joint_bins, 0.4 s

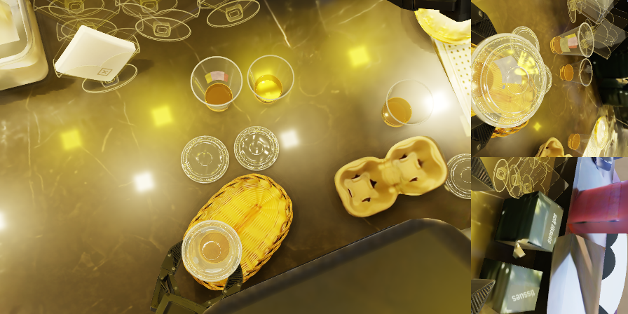R joints 0 -17 -19 -137 9 75 45, 485 -347 280, 80 18 -57, 23 -97 2, 103. L joints 70 22 -9 -137 -12 3 -12, 142 77 124, 63 -53 -57, -64 -77 0, 82. Camera 166 29 902, 15 -5 -99, -30 -95 0

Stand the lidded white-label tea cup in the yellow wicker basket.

128 128 128 128 128 128 128 255 131 128 127 131 127 122 131 176
